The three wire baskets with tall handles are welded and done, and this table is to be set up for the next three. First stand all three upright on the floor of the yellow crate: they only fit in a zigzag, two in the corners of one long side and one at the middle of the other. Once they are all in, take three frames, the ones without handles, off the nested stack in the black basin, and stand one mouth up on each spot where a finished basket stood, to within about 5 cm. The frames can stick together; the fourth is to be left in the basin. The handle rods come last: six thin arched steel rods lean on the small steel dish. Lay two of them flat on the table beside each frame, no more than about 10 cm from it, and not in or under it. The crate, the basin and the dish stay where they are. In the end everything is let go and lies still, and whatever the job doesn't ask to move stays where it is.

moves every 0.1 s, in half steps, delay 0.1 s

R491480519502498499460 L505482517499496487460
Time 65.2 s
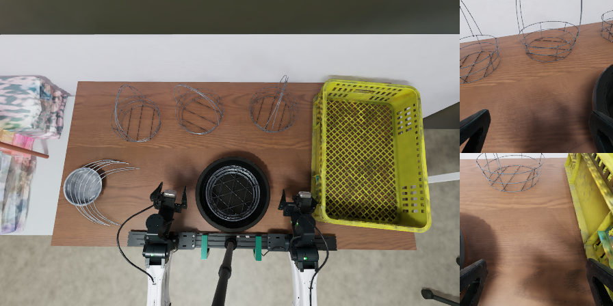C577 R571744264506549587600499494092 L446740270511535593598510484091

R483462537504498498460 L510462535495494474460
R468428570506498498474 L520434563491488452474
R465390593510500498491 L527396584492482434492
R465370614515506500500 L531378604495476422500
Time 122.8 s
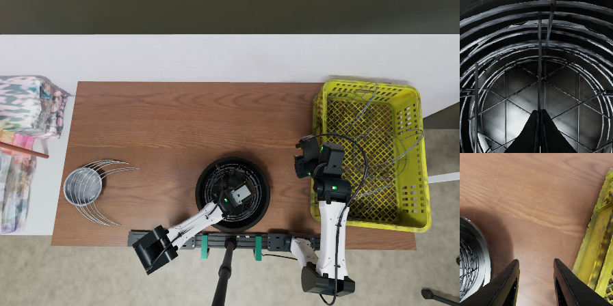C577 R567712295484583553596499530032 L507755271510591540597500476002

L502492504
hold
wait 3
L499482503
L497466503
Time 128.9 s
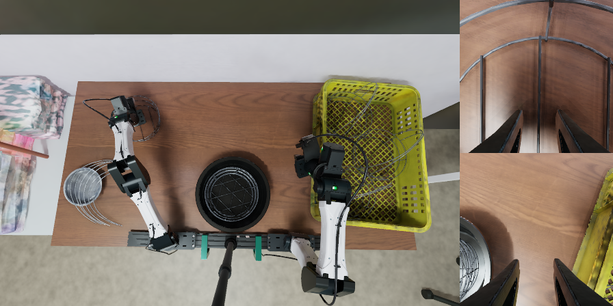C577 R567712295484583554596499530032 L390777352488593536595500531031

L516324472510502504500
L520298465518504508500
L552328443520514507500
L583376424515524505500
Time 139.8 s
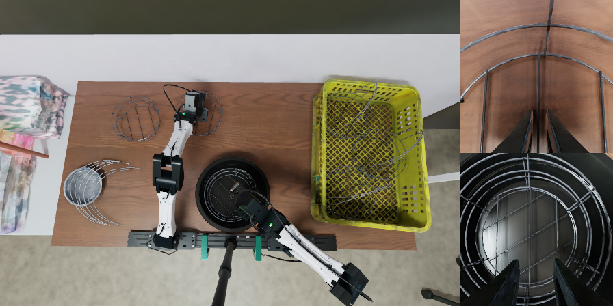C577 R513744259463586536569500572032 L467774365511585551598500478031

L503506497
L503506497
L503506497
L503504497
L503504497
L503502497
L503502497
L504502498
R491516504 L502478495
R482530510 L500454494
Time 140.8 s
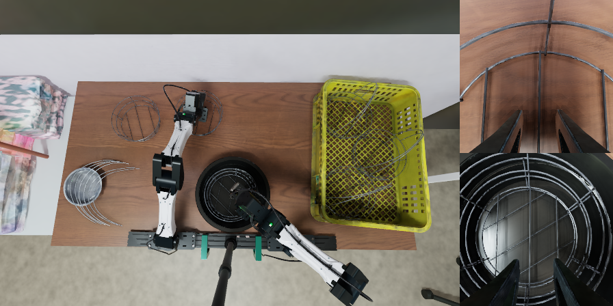C577 R512746260463586536569500572032 L466776363511587548598500479031

R465560519 L498406486
R454580524 L498354484510502498500
R454592526 L487318469514502498500
R461592525 L475296461520502500500
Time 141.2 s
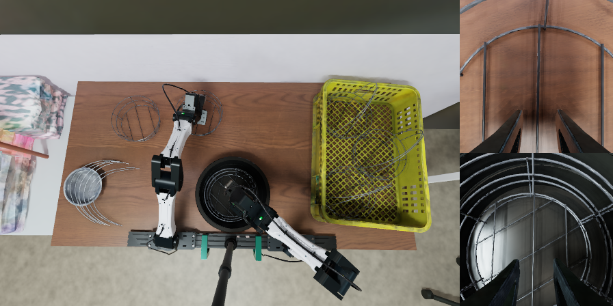C577 R505757264462585535568500573032 L465768358510589544598500479031

R468576527 L430340442514506507500
R473564524 L387404432506508515500
R482542518 L351460424497510523500
R486526514 L342482419492514527500
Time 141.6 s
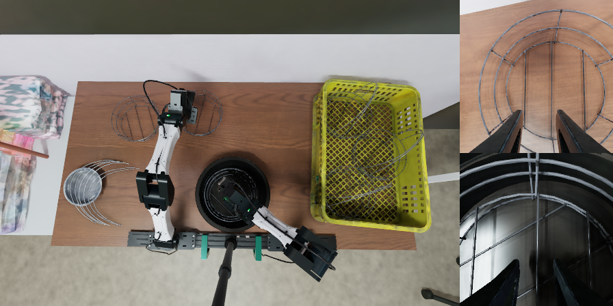C577 R500771267464587534568500573032 L447750348504589546598506479031

R490506513 L349476418492518527500
R492496512 L355462422496518528500
R491492510 L356456421498518527500
R491492510503502503500 L358458419496518526500
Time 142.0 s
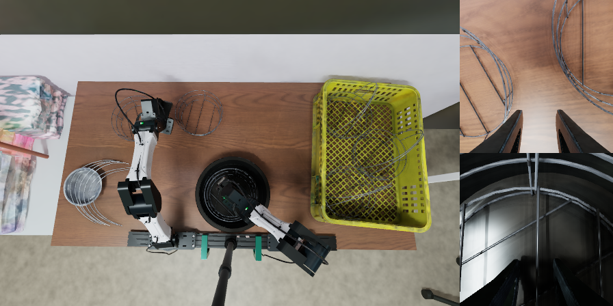C577 R500772267464587534569500573032 L422749336495592540596516475031

R491492510503502503500 L362464408491518525500
R492492512503502503500 L368468401490518524500
R491492510503502503468 L381470387490518522500
R493492509503502503468 L390468377489518520500
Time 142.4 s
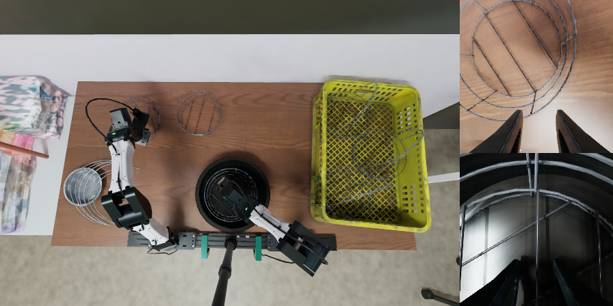C577 R500772268464587534569500573010 L401748322488594533593522471031

R493492509503502503490 L396468370488518518500
R493492505 L398470371487518516500
R492486506 L399474369486516514500
R490478508 L402476370484516513500
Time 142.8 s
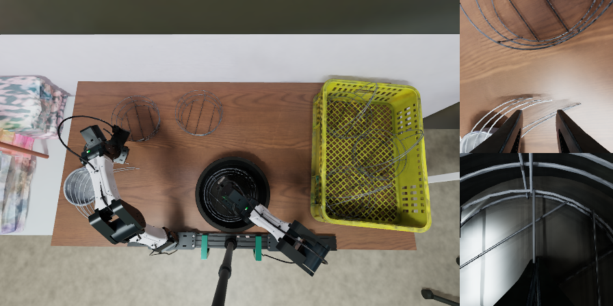C577 R500772268464586535569500572002 L382746302483595525591524467031

R485458511 L404478369485514511500
R484442513 L403476372485514511500
R487428510504500505498 L407482381487514510500
R490420508508500508498 L408486393489514511500
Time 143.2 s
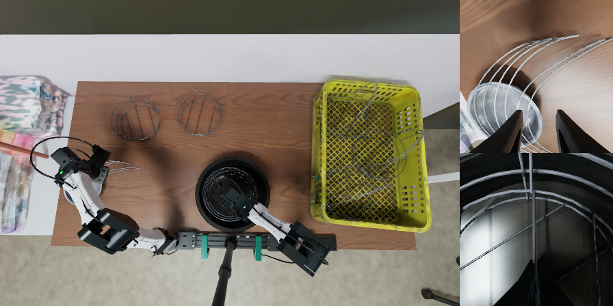C577 R499768269466588533569499572002 L364746279482597514591522465031

R493438505506500508498 L430504436495514509500
R493460505505500507498 L453524472497514508500
R496478502 L477526497500512504500
R498482501 L496514500500510500500
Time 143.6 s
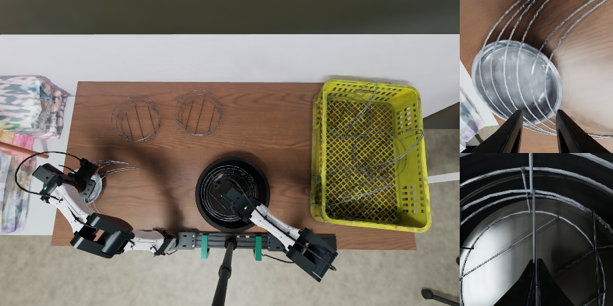C577 R498762269464587535570500572003 L354749272478597512589525461031

R498482501 L504506494499506498500
R498482501 L504504494
R496482502 L502504495
R497486503 L502504495
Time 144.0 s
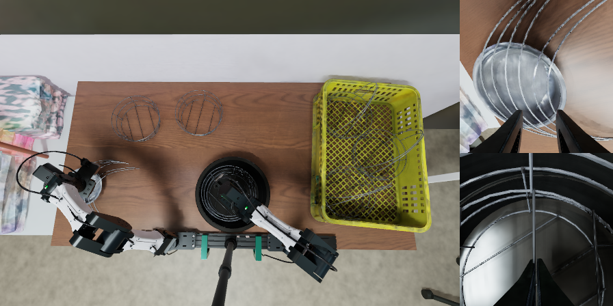C577 R498761269464586535570500572003 L354749272479597512588525460031

R496492502 L504504494
L505504496
L506504498
L504500500
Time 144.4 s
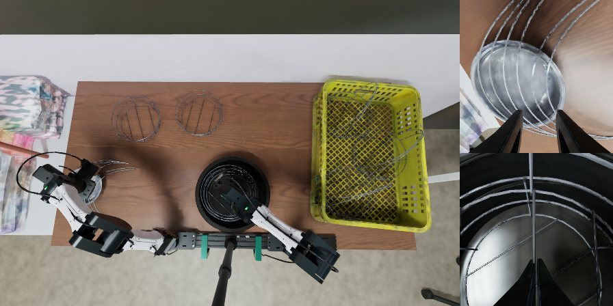C577 R498760270463586536570500572003 L355750271479597512588524459031

hold
hold
L499496503
L499496503
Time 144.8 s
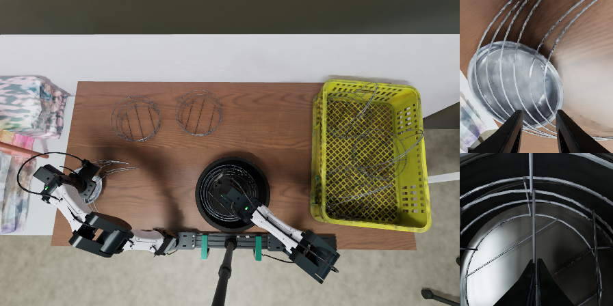C577 R498760270463586536570500572003 L355750271480597512588523459031

L498496501
L498496501
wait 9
R502482499
R502466499
R510442524503504501498
R517426547503508503498
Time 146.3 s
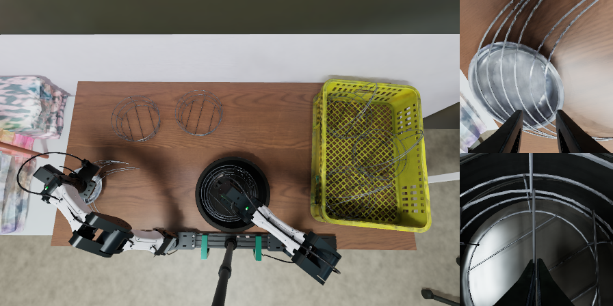C577 R499756269465587535570500572003 L355750271480597512588523459031

R543446588503518503498
R565472620503526503498
R580498634500528500498
R584518634497526497498
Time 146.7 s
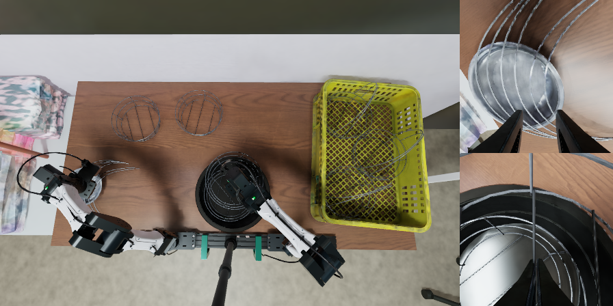C577 R508746287469584544581499559003 L355750271480597512588523459031

R583526632495524498498
R582522635496524500498
R579518636497524499498
R581516637497526499498
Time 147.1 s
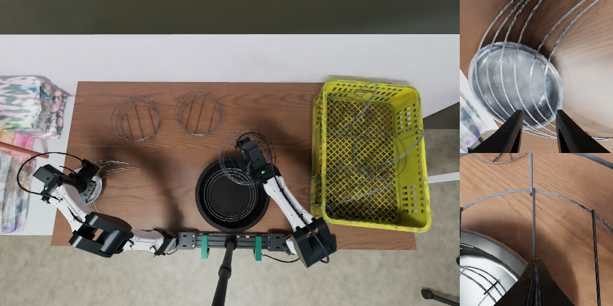C577 R524747314479585549591498542003 L355750271480597512588523459031

R582520635496526500498
R586524633496528500498
R585536631494526502498
R585546629494526502498
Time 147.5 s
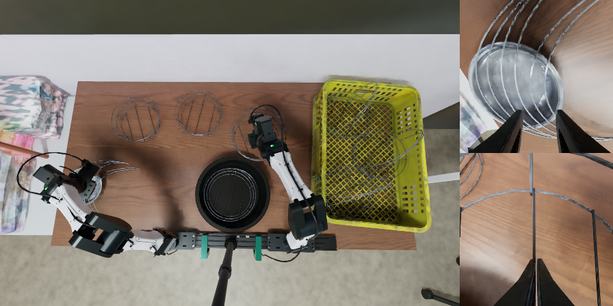C577 R535747334486584552596498528003 L355750271480597512588523459031

R582568624494522500498
R580586618494520500498
R576602609494518500498
R574612599494516500498
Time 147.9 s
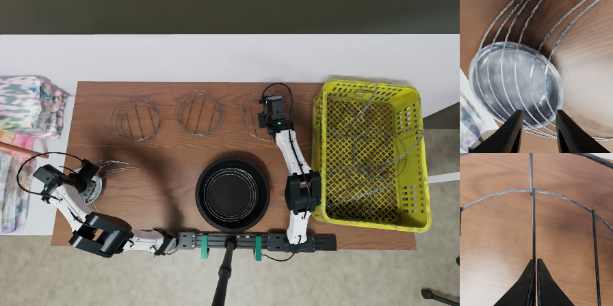C577 R547756356492584553599498517003 L355750271480597512588523459031

R561604572494512500498
R548594547494510500498
R532570524494506502498
R522554512496504502498
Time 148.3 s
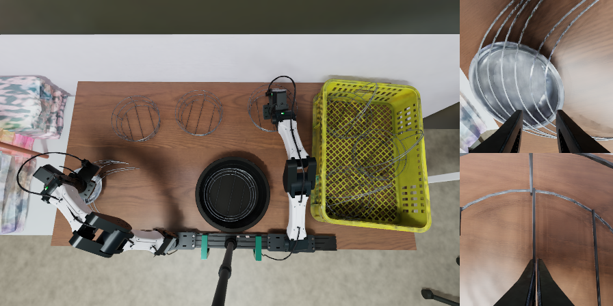C577 R553768366495585552599498512003 L355750271480597512588523459031

R520540507
R519532505
R521532504
R520532502
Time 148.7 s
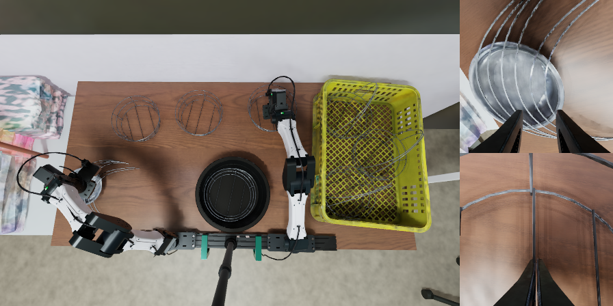C577 R553769367495585552599498512003 L355750271480597512588523459031

R520532502
R520532502
R517530499
R510520498
R500506500499500503530
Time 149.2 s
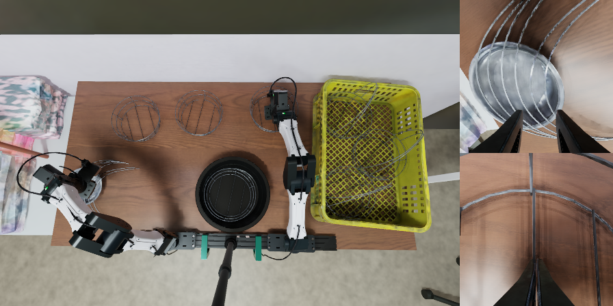C577 R556774367496586551599498510003 L355750271480597512588524459031

R494498502501498502530
R496498502501498502518
hold
R498502496
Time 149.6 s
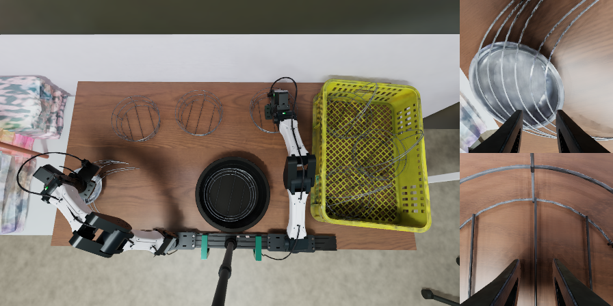C577 R555773367495585552599499511031 L355750271480597512588524459031

R501502497
R501504497
R501502497
R501502497
R501504497
R501504497
R501504497
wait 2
R501502497
hold
R501504497
hold
R501504497
R501504497
R501502497
R501502497
R500478494 L498510501500500500510
R501454491 L494520502500500500510
R501406478 L491544504500500500505
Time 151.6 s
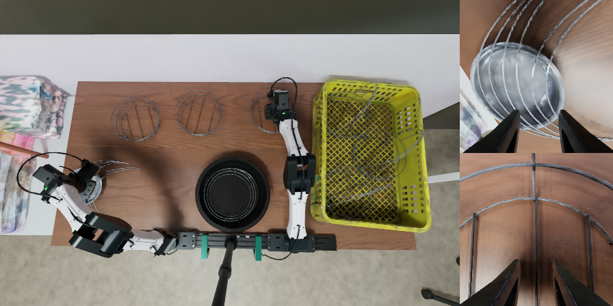C577 R555774366495587550599500511031 L354749272478597514588526459040

R502354473 L493568503
R506310456513502499500 L500594496494500490500
R511294443520504500500 L509618490489500483500
R525324409522510500540 L514620488488500481500
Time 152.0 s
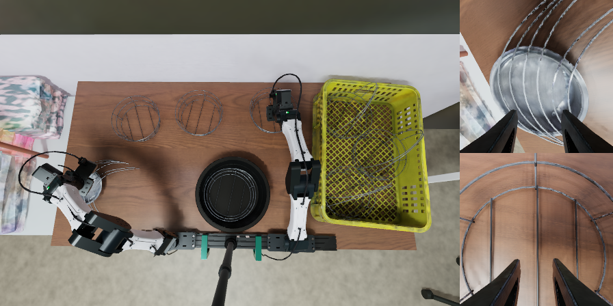C577 R556755358495587549599500511031 L349753275472594518586533460040

R538362384521514498540 L516608487489500483500
R545388370519520499538 L520588485489500485500
R551396368521524498521 L522576484489500485500
R552392370523526497510 L525566481489500485500
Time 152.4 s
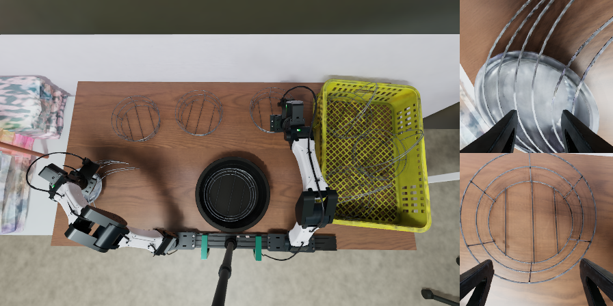C577 R561738336498583556600499506090 L347760276473595517586532460040

R554390369524526496500 L525562481489500485500
R554392369525526498500 L525560481489500485500
R555398368525526498500 L525560481489500485500
R556406364523526497500 L525560481489500485500
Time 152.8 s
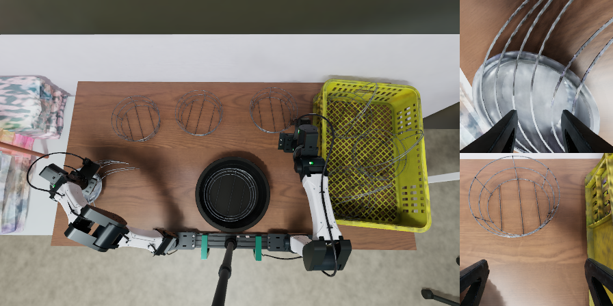C577 R569721313505575566600498495090 L348761276474595516586530460040

R553410363520526496500 L522550484491500489500
R553412363520526496500 L511526491495500493500
R554412365521526498500 L513522490495500493500
R554416365521526498500 L511522491495500493500
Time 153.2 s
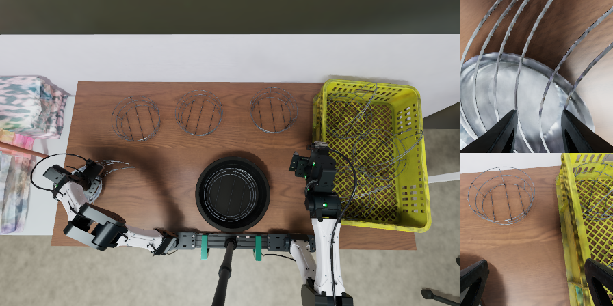C577 R578707289514568572599498483090 L349765275476596515587528460040

R551418368519524499500 L511520491495500493500
R538432393516518498500 L511522491495500493460
R525434420516510498500 L510520492496500495460
R508442458514500496500 L505512496497500497484
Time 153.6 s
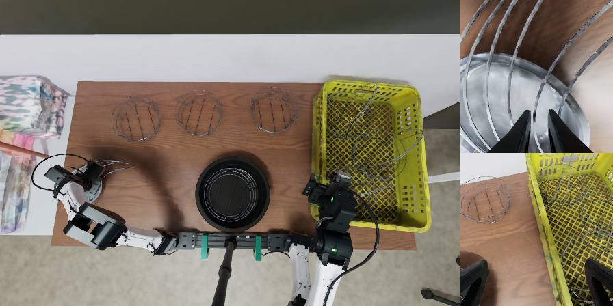C577 R586697268526562574595499468090 L351768274479597513588524459001

R497462482510496498500
R490474496506494498500 L500484500
R491476495506496498500 L500470500
R493476494506498498500 L498442501
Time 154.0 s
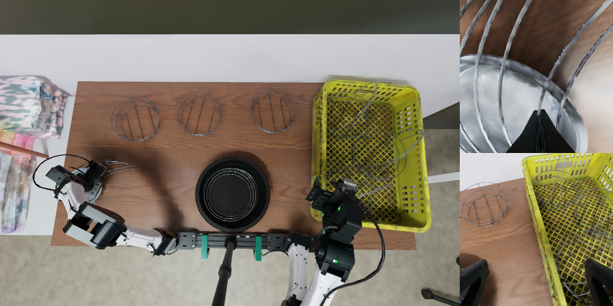C577 R587696267525561575595500468090 L351768273480597512588523459001

R493476494506498498500 L493412505
R494478496506498498500 L476398515507500512499
R497484497 L464392524512500519499
R497492497 L464404524515500520499
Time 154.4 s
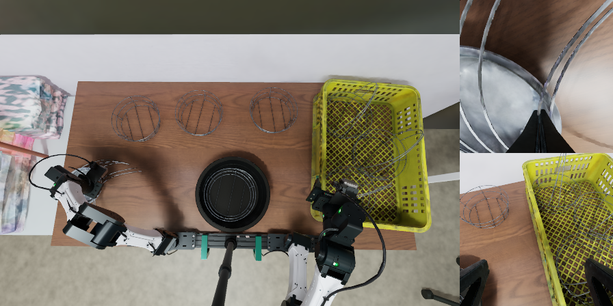C577 R587693266526559576595500468090 L354764271488599506590514458001

L466416523515500520499
L468422522515500520499
L471424523515500520499
L471424523515500520499
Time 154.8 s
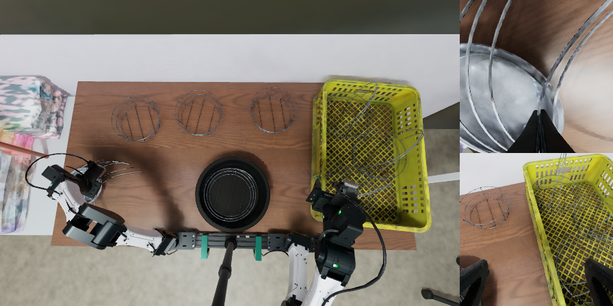C577 R586692266526559577595500469090 L354763271487599507590515458001

L471424523515500520499
L475432519512500519499
L486456512509500511499
L496486506
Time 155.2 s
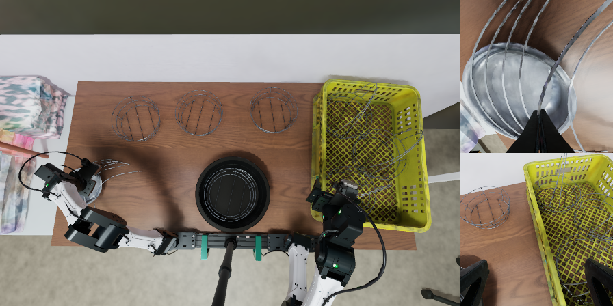C577 R586692266525559577595500469090 L351754273479597512588524459001

L501504502
L501506502
L501506502
L501506502
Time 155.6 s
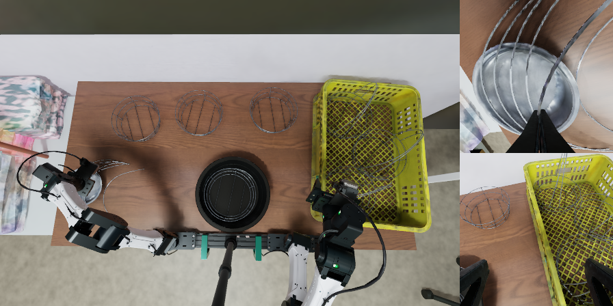C577 R586692266525559577595500469090 L350753273479597513588525459001

L501506502
L501506502
L501506502
L502506499
L502506499
L502506499
L502506499
L502506499
L502506499
L502506499
L502506499
L502506499
L526502504500490496500
L548498510501482491500
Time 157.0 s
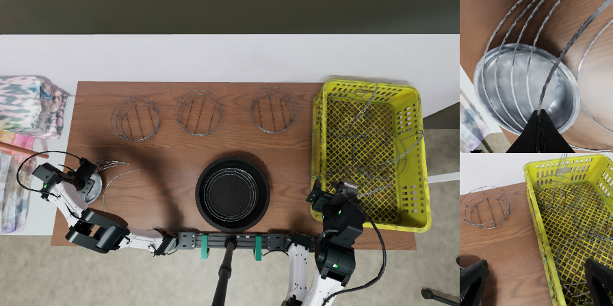C577 R586692266525559577595500469090 L350753274479597513588525460001

L598490522502462484499
L642474534505446481499
L664458540508428482500
L661450539508414484500
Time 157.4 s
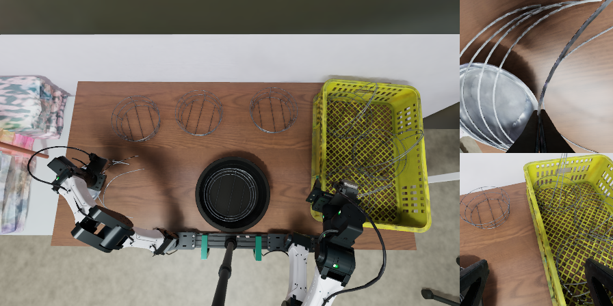C577 R586692266525559577595500469090 L370753279488599510596514477001

L658458531504402483500
L658466529499394483500
L657480528496390486500
L655488528494388490500
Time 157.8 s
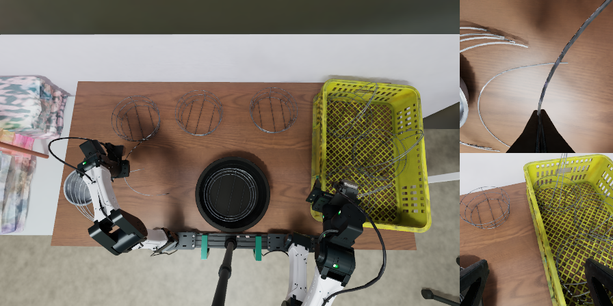C577 R586692266525559577595500469090 L401748288496600505597503524001

L654500526491390495500
L652508525491390499500
L649514529489392505500
L645520530488392507500
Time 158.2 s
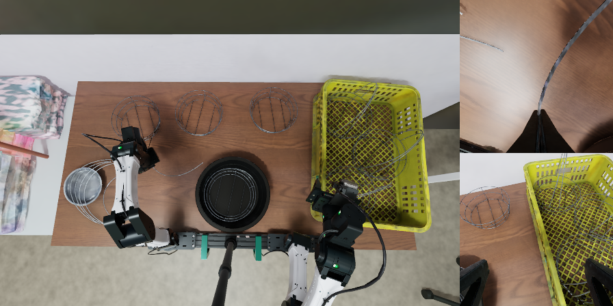C577 R586692266525559577595500469090 L427750292499600498580502559001

L643520540490396513500
L644514544494398518500
L633522542495406519500
L620532539496412521500
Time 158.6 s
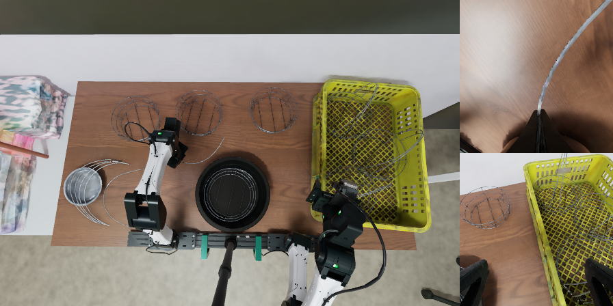C577 R586692266525559577595500469090 L454754298498599489548510587001

L572564526499434518500
L535590516501454513500
L504588505500472511500
L491584484493484509500
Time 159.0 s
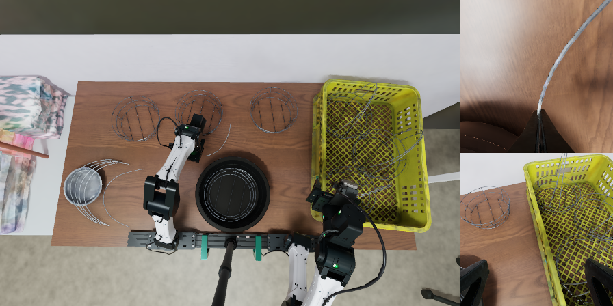C577 R586692266525559577595500469090 L465766303497599490524511597001

L490562480493492509500
L490540482495496509500
L491522484495498509500
L490516487495500509500
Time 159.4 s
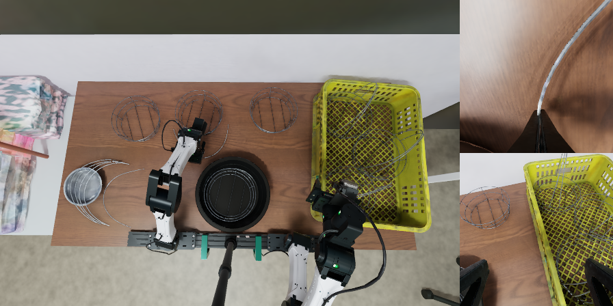C577 R586692266525559577595500469090 L465773302497599489520512597001

L490514487494500507500
L490512487494500507500
L491512489497500508500
L493510488497502508500
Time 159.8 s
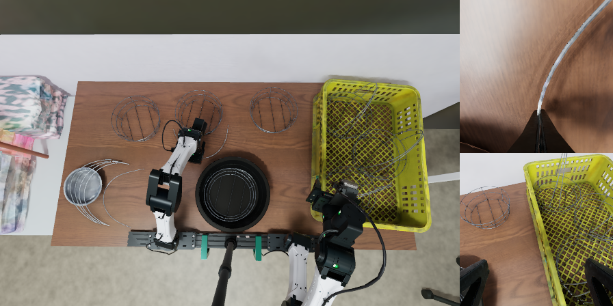C577 R586692266525559577595500469090 L465774302497599488520512597001

L491510489496500506500
L492506492
L497504497499500503515
L497504497499500503515
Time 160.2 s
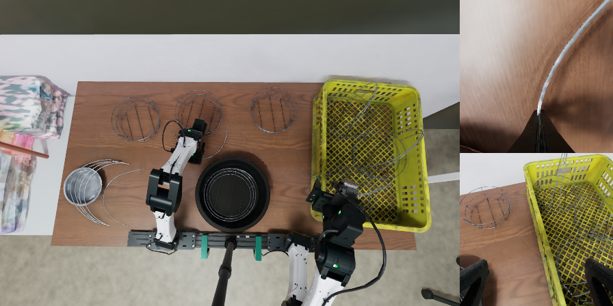C577 R586692266525559577595500469090 L464775301495599487520514597009

L497504497499500503510
hold
hold
hold
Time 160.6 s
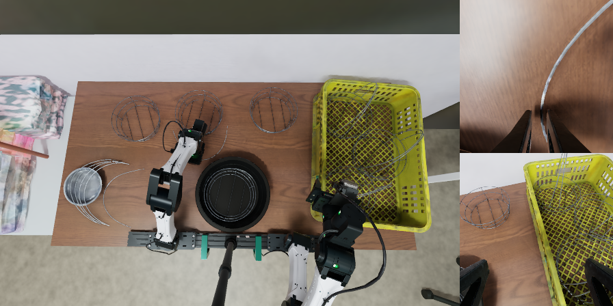C577 R586692266525559577595500469090 L463775300493599486519515597014

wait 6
L501476502
L499454503
L496408502
L499366513509500496500
L479346517517512493500
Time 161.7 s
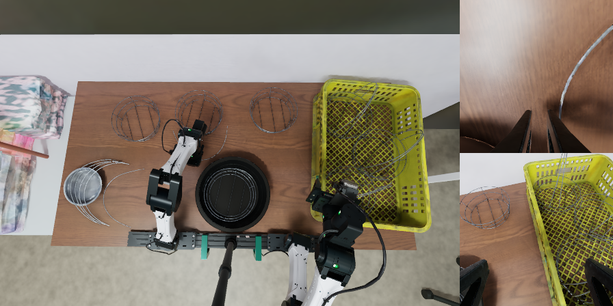C577 R586692266525559577595500469090 L462768295491597477519524595014

L461342521523524488500
L412378524518556482507
L372416530515582479507
L347442529512604478500
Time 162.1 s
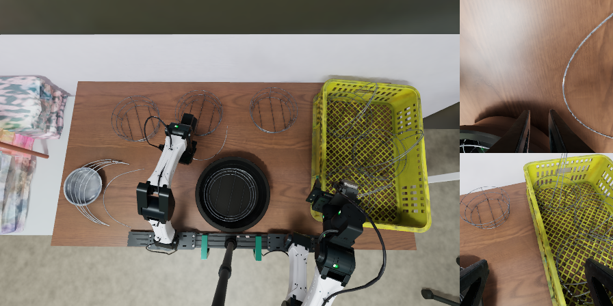C577 R586692266525559577595500469090 L451752297495598483536517592021

L346448526510618478500
L350446524513628479500
L353444527518632482500
L356458513515634485500
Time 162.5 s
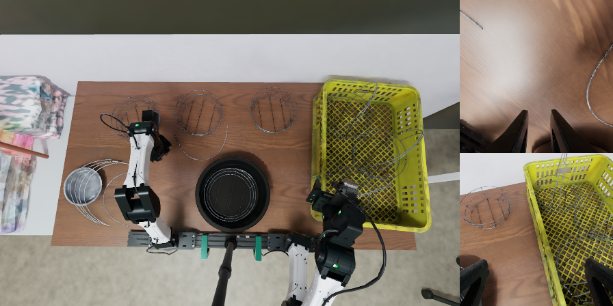C577 R586692266525559577595499469090 L421748300498599488582508556021

L360472498514634488500
L364494477513634490500
L368508464514634492500
L374522442509634496500
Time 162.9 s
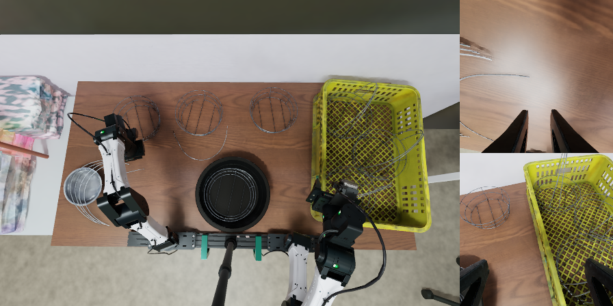C577 R586692266525559577595499469090 L399749298498600493600503508021

L380524431507634497500
L382518430509634501500
L381512433512634502500
L405506444510618502500
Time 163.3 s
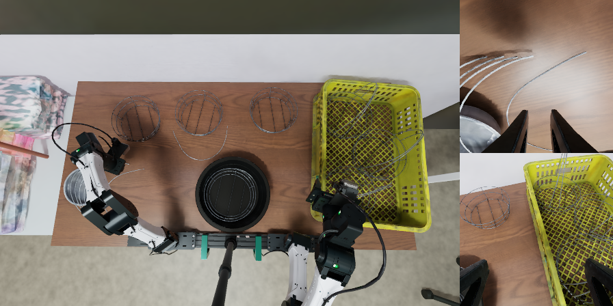C577 R586692266525559577595499469090 L378757286497600496588501452021

L427504459509600501500
L464500481506570500500
L487498495506544498500
L499498503506524498500
